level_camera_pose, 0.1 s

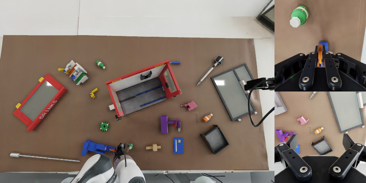R 440 525 91, -1 100 1, 100 1 0, 88. L -94 846 -201, -29 95 10, -26 2 -97, 10. Camera 890, 2 99 14, 100 -2 0
R610631273499600501600501500088 L477711200471595510474502403010

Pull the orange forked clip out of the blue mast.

L482710197471595510474502403000
